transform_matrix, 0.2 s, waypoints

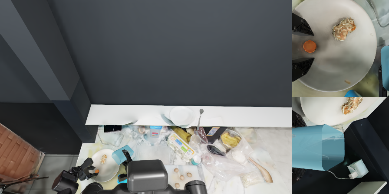R 375 172 77, 83 55 -12, 35 -35 87, 59. L 244 375 44, 29 -35 -89, -77 -64 0, 46. Camera -53 10 1303, 65 -2 -76, 0 -100 3
right matrix: -0.435 0.354 0.828 0.375 0.761 -0.348 0.548 0.172 0.482 0.868 -0.118 0.077; gripper: 0.059
left matrix: 0.571 -0.766 0.294 0.244 -0.683 -0.643 -0.348 0.375 0.456 -0.002 -0.890 0.044; gripper: 0.046

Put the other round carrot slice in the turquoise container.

right matrix: -0.435 0.352 0.829 0.375 0.762 -0.347 0.547 0.172 0.480 0.869 -0.117 0.077; gripper: 0.018
left matrix: 0.568 -0.767 0.297 0.252 -0.682 -0.641 -0.351 0.367 0.460 -0.003 -0.888 0.019; gripper: 0.003
